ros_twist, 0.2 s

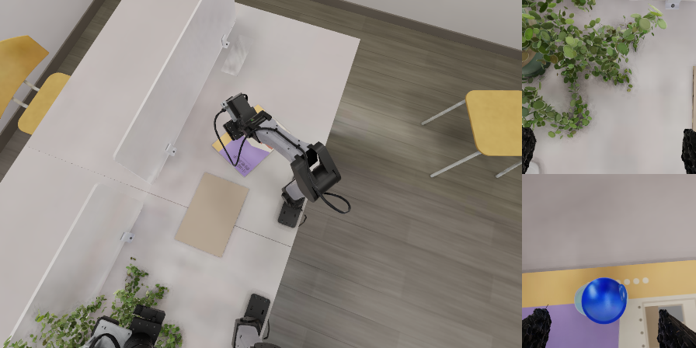R 301 -407 114, 48 -28 -83, -50 -86 0, 68. L 271 271 308, 46 0 -89, 0 -100 0, 94. Camera 47 9 1059, 10 -27 -96, -94 -35 0

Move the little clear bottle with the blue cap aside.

right_twist: {linear: {x: 0.017, y: -0.011, z: -0.037}, angular: {x: 0.01, y: 0.01, z: 0.00}}
right_gripper: {position: 0.067}
left_twist: {linear: {x: 0.000, y: 0.000, z: 0.000}, angular: {x: 0.00, y: 0.00, z: 0.00}}
left_gripper: {position: 0.094}
